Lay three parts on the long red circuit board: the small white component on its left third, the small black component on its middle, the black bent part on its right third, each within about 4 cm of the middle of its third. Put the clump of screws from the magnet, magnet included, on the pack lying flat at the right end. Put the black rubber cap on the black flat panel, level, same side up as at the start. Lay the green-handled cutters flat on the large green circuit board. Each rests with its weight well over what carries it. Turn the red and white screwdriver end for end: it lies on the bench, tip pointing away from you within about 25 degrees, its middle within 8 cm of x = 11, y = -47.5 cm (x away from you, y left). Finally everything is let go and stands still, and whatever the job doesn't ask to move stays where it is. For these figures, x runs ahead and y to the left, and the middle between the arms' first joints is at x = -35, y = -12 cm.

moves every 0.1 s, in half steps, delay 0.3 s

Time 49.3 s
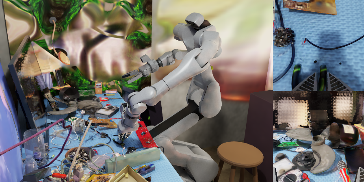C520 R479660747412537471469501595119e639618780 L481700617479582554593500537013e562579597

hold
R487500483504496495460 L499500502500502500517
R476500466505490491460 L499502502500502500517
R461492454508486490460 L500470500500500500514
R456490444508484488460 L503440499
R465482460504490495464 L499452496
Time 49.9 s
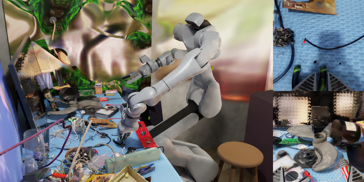C520 R478662745414541469467501594086e635624780 L481700617479582554593500536020e562579597

R463480459503488497488 L507454492496500499500
R464494447508484490500 L523446489493500495500
R458490438506482500500 L534442482489500496500
R470490466504490499500 L522466487492500499500
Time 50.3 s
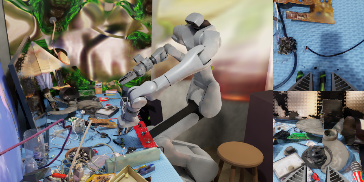C520 R472662736421549464459500591029e614646781 L482692618479582554593500536027e565574595

R490494486505498491500e351508615 L502482494
R480498478512494485500e289498627 L523482489494498498500
R472500460517488481500e244486623 L550478479486498493500
R465500449523482478500e207432672 L557470476483498494500
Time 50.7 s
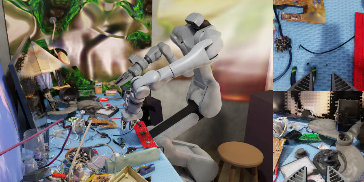C520 R467661726425551457450499587028e593656783 L487684616481585550593500535027e573566592

R458498445525476477500e188386686 L557470478482500496500
R456510444531476473500e182354665 L557470478482500496500
R452522457535478472500e197340624 L559470478483498494500
R439528474539484474500e229340576 L559470478483498494500
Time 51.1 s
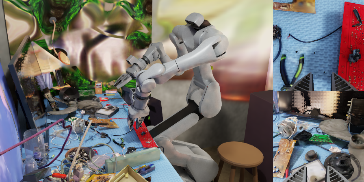C520 R466661715430553451443500582028e573656794 L498682613485590541593499536027e583562591

R429520485536488483500e281362524 L559470478483498494500
R425500480528490493500e338398483 L558470480484498497500
R441482456517486500500e389440454 L558472480484498497500e561502502
R465478437508484501500 L558472480485498495500e553498506
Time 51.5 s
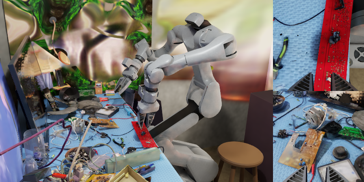C520 R468667699450568447428501569028e537642807 L511678608490595529594499535027e596560589

R489490430504482499500 L509460480489500502500
R503500427505480498500e447476445 L487474493496498505500
R509506427507480498500e448468450 L497494497
R497494431506482502500 Le494478504
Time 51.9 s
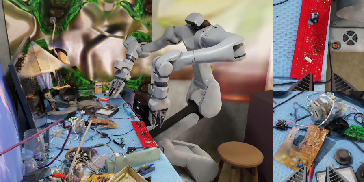C520 R461669690459577451421496561028e514630800 L525675605495598518593498536027e607561590

R506500430504480499500 Le492470506
R516508431505480498500 L485482488
R520510431505480498500e466468446
R520510431507480498500e465460449 L508506503
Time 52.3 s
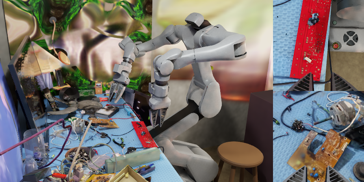C520 R464672676468580450413495549028e505627788 L525674605495598518593498536027e607560590

R505498432504482499500 L506504502e489470507
R510504429504482499500 Le488464509
R520514431507480498500 L491490490
R525514430507480498500e477454439
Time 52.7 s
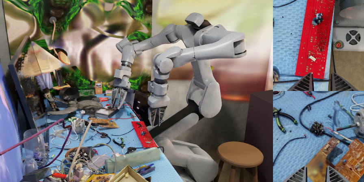C520 R468676663477584450407496535028e500622776 L524673605495598518593498536027e607557590

R523512430508480496500e475444444 L504504501
R505496427504482499500 L504502501e491474507
R513500428504482499500 Le488472509
R521508429505480498500 L496494494
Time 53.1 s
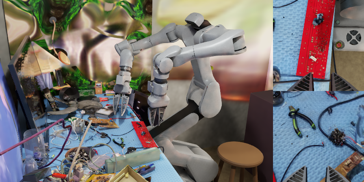C520 R473681650487587452402497521028e497617762 L524672604494598517593499536027e606554591

R517506434504482499500e494444439
R512500443503486499500e497444448
R503492450500488500500
R500494470501492503500
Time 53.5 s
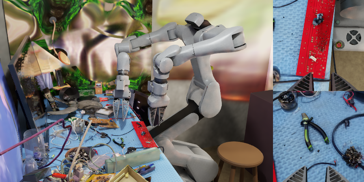C520 R477684637495589455400498508028e495609749 L524672604494598517593500536027e605551592

R504498476502494501500 Le492482506
R504504478502494501500 Le492482506
R504502478502494501500 L498498495
R504502482e503476480
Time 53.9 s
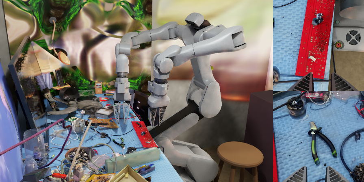C520 R479685629499590456400499500028e495602741 L524673604494598517593499537027e604551592

R502500484500496500500e502478484
R495492483
R498498487502498501500
R501504490502496501500
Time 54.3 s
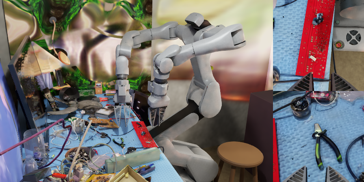C520 R480686626501591458400499497028e497599737 L524672604494598517593499536027e603549593

R502502488
R499500491
R497500497
hold
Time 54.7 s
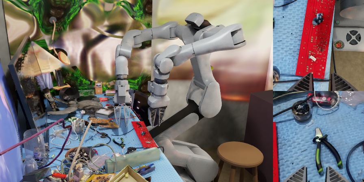C520 R480686623502591458400500495028e498598734 L524673604494598517593499536027e603549593

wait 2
R498516495502496501500
R498532489502492501500
R500538481500494500500
R503540480
